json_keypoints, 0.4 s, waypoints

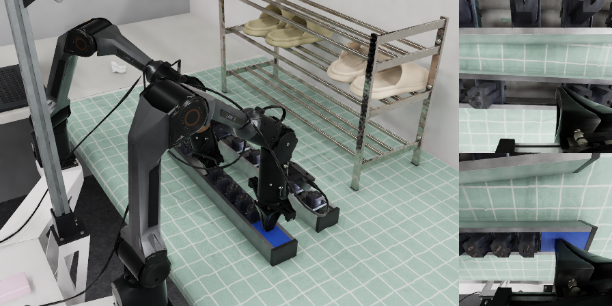R 294 -268 55, -3 -1 -100, 1 -100 1, 0. L 296 -17 48, 22 -1 -97, 3 -100 2, 0. Camera -214 -938 777, 44 72 -54, 85 -52 0
{"right": {"points": [297.7, -267.6, 175.1, 293.9, -258.4, 55.1, 294.0, -278.4, 55.2]}, "left": {"points": [268.8, -16.2, 164.7, 296.1, -27.4, 47.9, 295.5, -7.4, 47.6]}}

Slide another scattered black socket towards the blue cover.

{"right": {"points": [288.5, -269.1, 151.6, 274.6, -260.5, 32.3, 274.8, -280.5, 32.5]}, "left": {"points": [259.2, 10.1, 178.0, 288.5, -7.1, 62.4, 288.3, 12.9, 61.2]}}
